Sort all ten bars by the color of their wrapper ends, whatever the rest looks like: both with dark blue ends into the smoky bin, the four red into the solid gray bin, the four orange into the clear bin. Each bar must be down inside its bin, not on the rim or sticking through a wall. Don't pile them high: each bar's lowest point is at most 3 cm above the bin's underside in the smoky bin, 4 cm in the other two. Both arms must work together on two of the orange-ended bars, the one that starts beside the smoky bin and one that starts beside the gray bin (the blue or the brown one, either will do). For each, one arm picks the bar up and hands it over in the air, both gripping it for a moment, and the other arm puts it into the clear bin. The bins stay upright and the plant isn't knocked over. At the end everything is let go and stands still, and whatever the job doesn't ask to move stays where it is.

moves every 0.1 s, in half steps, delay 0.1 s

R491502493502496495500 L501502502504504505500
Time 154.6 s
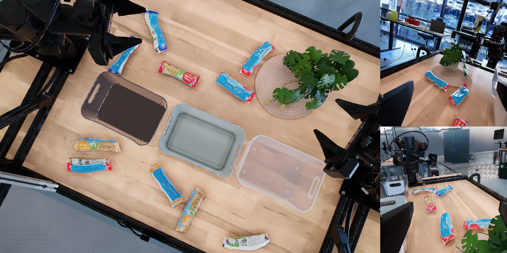C584 R575622268421498562561510578080 L475625322600504495496474403080

R480506484502490490500 L502504504508508508500
R466508471506480482500 L500510506514514513500
R456514462507476475500 L501516508519520520500
R448516455509472470500 L501516508523524523500
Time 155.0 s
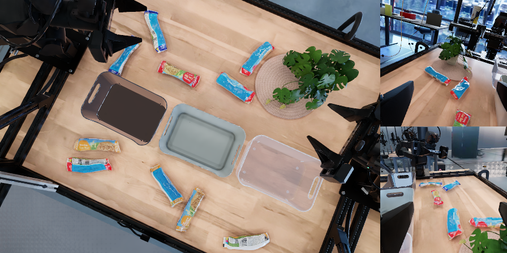C584 R570624264416504554554504584080 L475626324599512489492480402080

R446514455510472472500 L501516508523524523500
R447516457510472472494 L500516511523522523494
R446516455509472470494 L500516511524522525494
R447516457509472470494 L502516510525524524494
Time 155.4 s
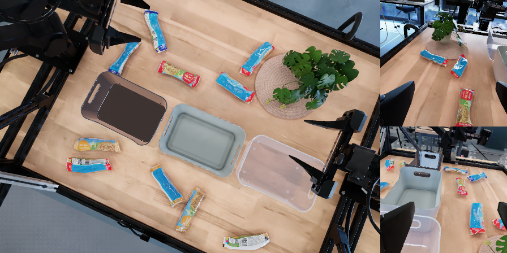C584 R560628255409519537535489593076 L475628326592530477478492403077

R446516455509472470500 L502516510525524522500
R448516455509472470500 L501518513523522523500
R448516455509470470500 L501516513524522525500
R449518456509472470495 L501514513525524524495
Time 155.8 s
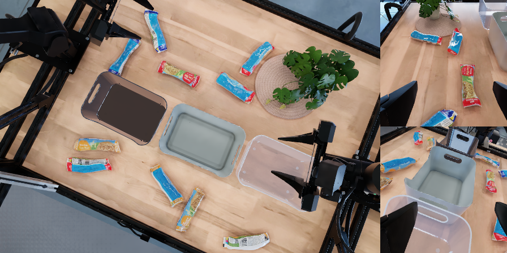C584 R550632246410539521512477597072 L476631328581550468462501407073

R448516455508472473495 L500516511525524524495
R447518453509470470494 L501518513524522525494
R447516457509470470500 L500518511524524525500
R448516455509470470500 L499518513525524522500
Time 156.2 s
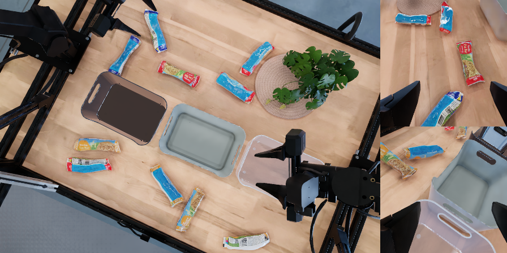C584 R540636238417556506488472595066 L477634331565568465446508416066

R448514455510472472500 L500516515525522522500
R448514455510472472500 L500516515524522525500
R449516456507470471500 L499518513524522525500
R448516455507470471500 L499518513524522525500
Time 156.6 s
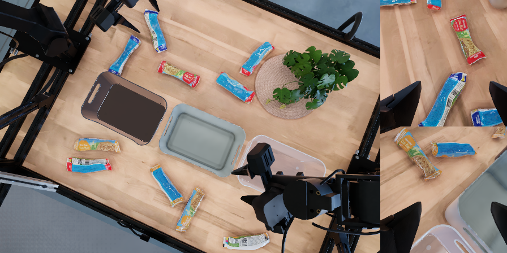C584 R531639229430571494463471588065 L477636333547582468432511428065

R450516454509470470500 L499516513525524524500
R451514456509472470500 L500514515525524524500
R451514456509472470500 L500516515524522525500
R451516456509472470500 L500516515524522525500
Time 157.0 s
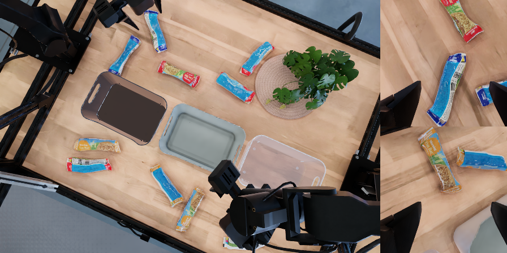C584 R521642220449585486441477577065 L478639335527593476419509443065

R451514456508470473500 L499514513525524524500
R469508474504482483500 L499508509514514513500
R475506478505484485500 L500508506512512512500
R471508478506484482500 L499510509513512514500
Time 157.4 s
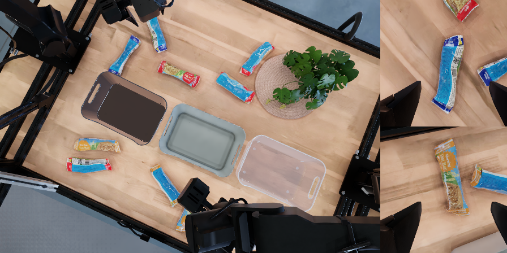C584 R513644213466592483426485565065 L478642337512598485411504455065

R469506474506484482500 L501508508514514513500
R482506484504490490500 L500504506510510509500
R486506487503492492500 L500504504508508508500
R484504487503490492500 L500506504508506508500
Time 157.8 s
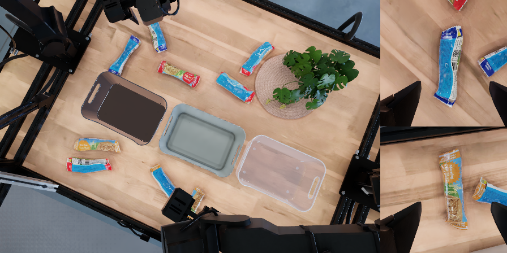C584 R509646210477596483419491558065 L479643338503600492407500463065

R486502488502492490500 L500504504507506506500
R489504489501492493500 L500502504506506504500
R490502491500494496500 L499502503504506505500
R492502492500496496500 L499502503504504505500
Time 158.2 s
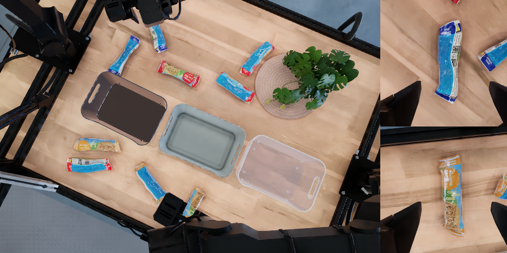C584 R506646208483597483415494553065 L479644339499600496406498466065

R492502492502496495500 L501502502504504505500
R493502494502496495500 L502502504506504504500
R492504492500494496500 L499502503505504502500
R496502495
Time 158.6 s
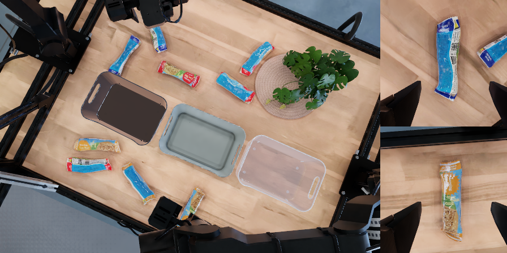C584 R504647206487598484414497551065 L479644339496600499405496469065

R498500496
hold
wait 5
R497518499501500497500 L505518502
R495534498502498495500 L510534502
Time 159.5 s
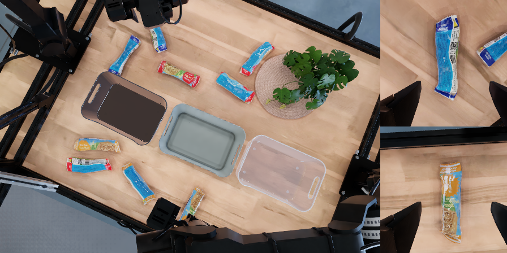C584 R504647206488598483413498549065 L479645339496600500405496470065

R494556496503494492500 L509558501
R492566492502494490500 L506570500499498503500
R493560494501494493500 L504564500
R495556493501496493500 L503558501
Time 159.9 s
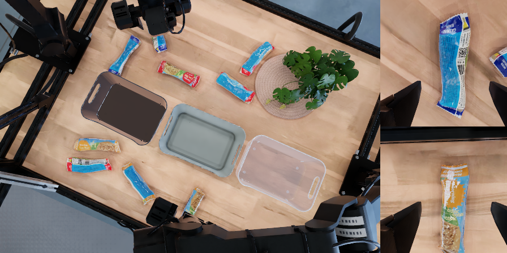C584 R503658205494599485412502547065 L480656339495600500405496470065

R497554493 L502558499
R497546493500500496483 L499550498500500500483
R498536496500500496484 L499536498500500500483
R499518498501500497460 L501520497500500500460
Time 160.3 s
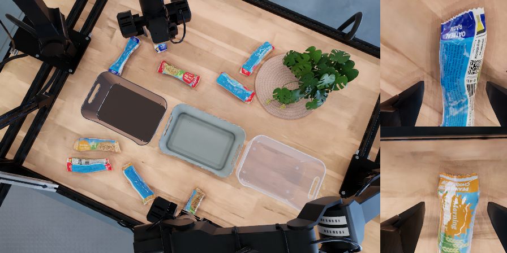C584 R502668204497599485411504545054 L480666339495600500405496469055

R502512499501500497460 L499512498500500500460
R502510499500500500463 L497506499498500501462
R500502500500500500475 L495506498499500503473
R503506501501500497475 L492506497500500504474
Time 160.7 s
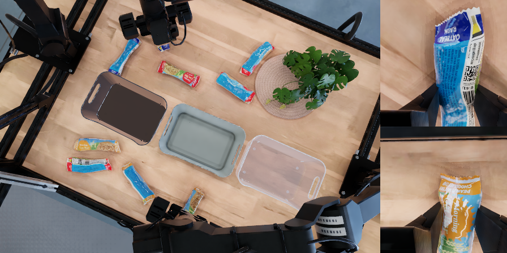C584 R502669204496599485411503545026 L481667339497600501405498469028

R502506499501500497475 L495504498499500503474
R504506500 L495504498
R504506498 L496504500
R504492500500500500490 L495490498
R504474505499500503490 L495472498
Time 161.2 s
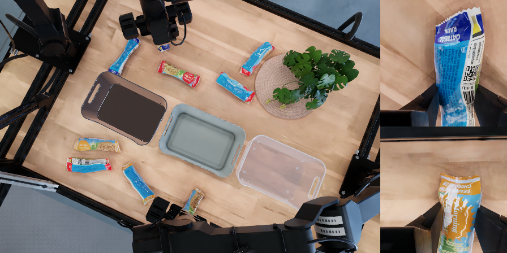C584 R502669204497599485411504545026 L481667339497600501405497469028

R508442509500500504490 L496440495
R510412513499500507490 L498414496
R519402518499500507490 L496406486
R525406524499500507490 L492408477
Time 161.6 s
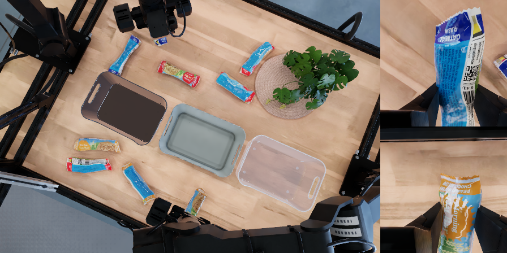C584 R504657205494599485411502545026 L480655339495600500405496469028

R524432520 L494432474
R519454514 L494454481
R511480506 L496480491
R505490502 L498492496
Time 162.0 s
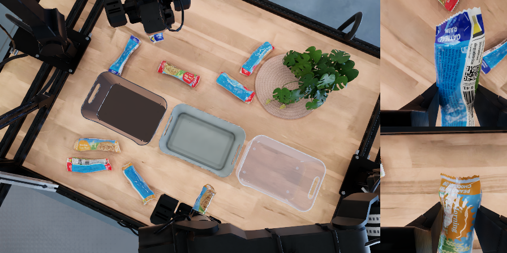C584 R507644209492598484411500546025 L480643335495600500405495470028

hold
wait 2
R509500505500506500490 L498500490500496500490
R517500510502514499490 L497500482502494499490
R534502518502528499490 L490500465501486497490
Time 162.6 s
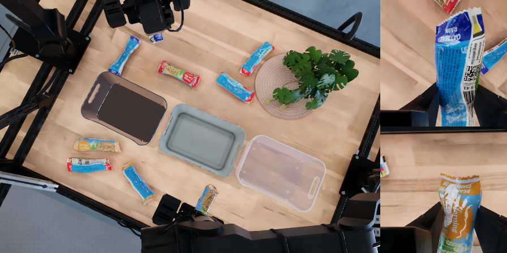C584 R509643209492598484412500547025 L479642333495600501405496468028

R543498525503536501490 L484500452503480497490
R550500531504542500490 L481500439503476497490
R550500531504542500490 L481498434505474496490
R553502532504544500490 L479498431503472497490
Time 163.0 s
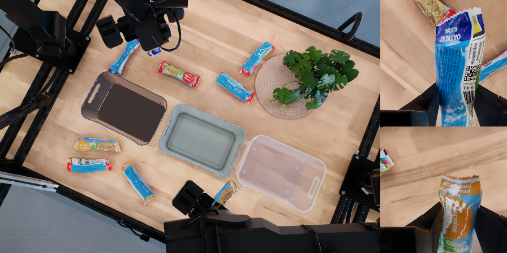C584 R517643214489599490426498567025 L476641324497600503410499456028

R552500530504542500490 L479498431503472497490
R553500532504544500490 L477498430505472496490
R553498532504544500490 L477498430505472496490
R554500529504542500490 L479498431505472496490
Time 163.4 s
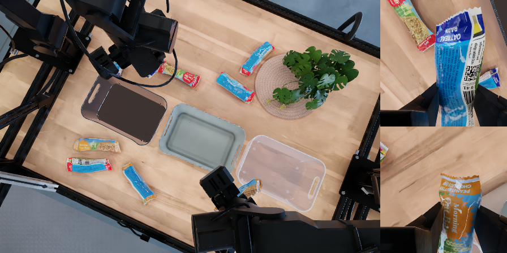C584 R527643220487599498449495586025 L472641310500600507420504440028

R552498530505542502490 L479496431503472497490
R553500532504542500490 L479498431505472496490
R553500532504542500490 L481500430505472496490
R554502529504542500490 L479504431505472496490
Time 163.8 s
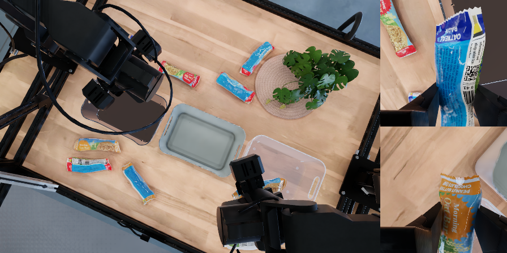C584 R537642226487599506476491597025 L468640296501599512433510426028

R554500529503542501490 L479506431502472495490
R553504532503544501490 L482520438504472494490
R553508532504544500490 L485534443505472496490
R550514531504542500490 L493552473504480498490
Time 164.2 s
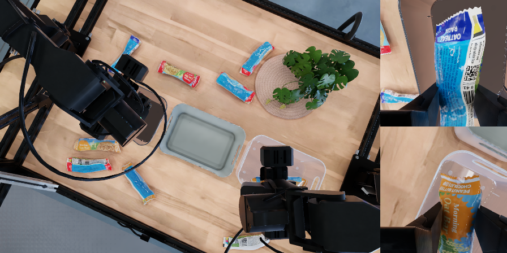C584 R547643232489599513505488599025 L463643283502599517449516415028

R549518534504542500490 L500564496501486497490
R537534530504542500490 L504562509502494499490
R524546525504542500490 L504554509
R509562520503526501490 L504542509
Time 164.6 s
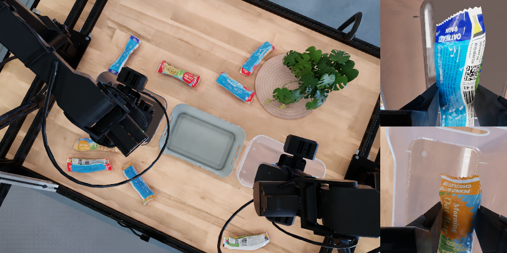C584 R555647239494598520533484593025 L463654281503598518457518411028

R499568518501512502490 L503536507
R497552512 L502522504
R498540510 L500520504
R496542510 L502522504
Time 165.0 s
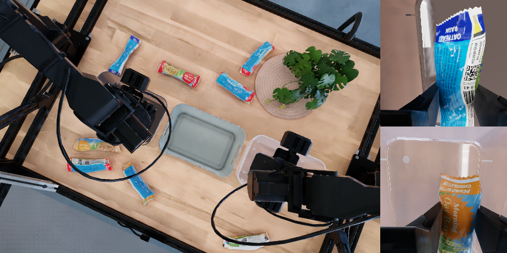C584 R555659242495598521542483589025 L464661283502598519457518411027

R499540509 L502522504
R497530508 L502518504
R497518503500500500514 L502512504500500500514
R499510503500500500514 L501510502500500500514
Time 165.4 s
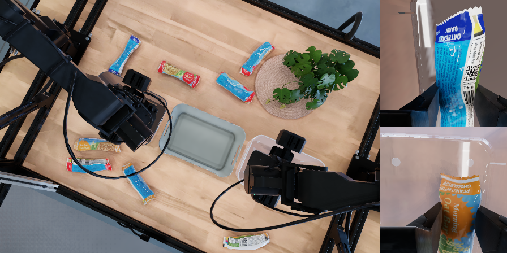C584 R555665243495598521542483589025 L464664283502598518457518411028

R498504501500500500512 L499504503500500500512
L499502503
hold
hold
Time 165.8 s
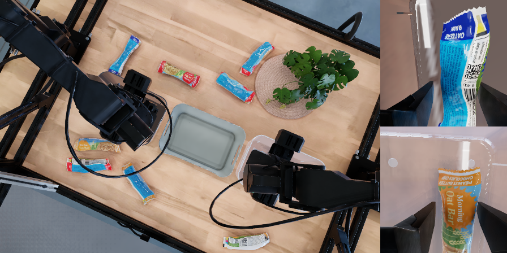C584 R555667244495598521542483589038 L464665284503598518457518411040

R500480496 L497492499
R503460492 L497482499
R501438487 L498472496
R505430485498504501500 L498466496
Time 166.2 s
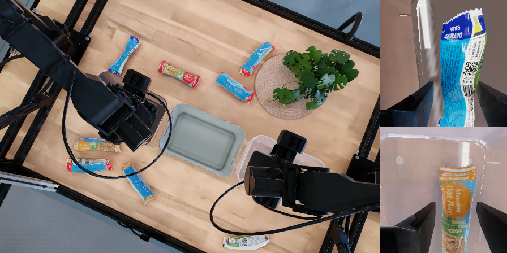C584 R555661242495598521541483589038 L464663283503598518457518411040

R504426483 L498464494
R504452490 L498478496
R505436485496506500500 L497462493500496500500
R506404478493510499500 L495438489497492499500
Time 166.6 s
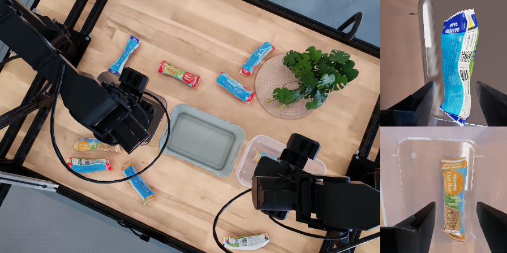C584 R555649240495598520543484589038 L464657282503598518457518411040

R495390504491512499508 L488426481496486495500
R484406535491512499508 L480432478496482495500
R477448558493510499513 L475454472496484495500
R475484563495508498509 L469476472497488497500
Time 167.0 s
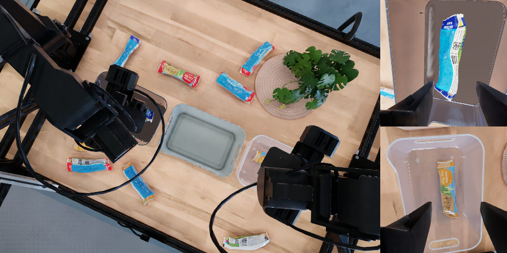C584 R553630243498599515551488585047 L461644278504598517466517407040

R474504567495506498505 L466488471499488498500
R480502550 L477490477499490498500
R482502549496504502509 L475496478497490499506
R477504558494506500509 L469504474497490497506
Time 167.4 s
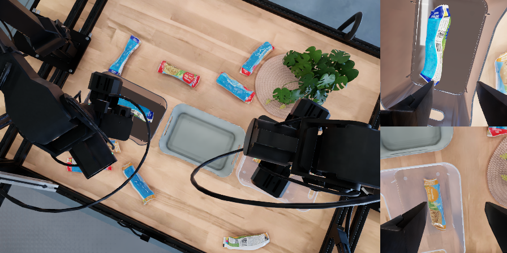C584 R548630255499599512554491584055 L455641273505598517474517405041

R473506570493508499505 L464506467497490497500
R480504550 L474504479499490498500
R481506547497504499500 L476502480499490498500
R477510558496506500500 L469504474497490497500
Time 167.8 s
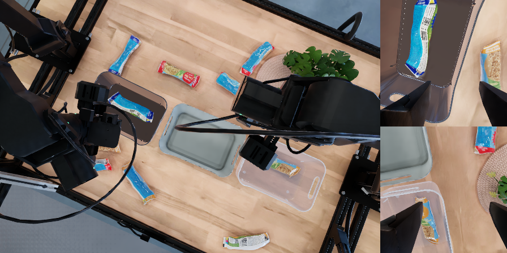C584 R543631266500600508558494582062 L449641268506599515480516403046

R474512567496508500500 L464504467497488497500
R482508549496506502500 L475502476498490496500
R482514545496504500500 L475504476498492496505
R477524553496506500500 L469506472497488497505
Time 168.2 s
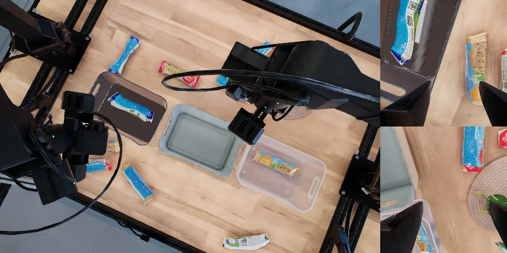C584 R539634277500600505561496579062 L443642263508599515487516402046

R476526560496506500500 L466504471497488499500
R482518545497506499500 L475504478499490498500
R487520531497504499500 L480502484499494498500
R489524526 L481504486499494498500
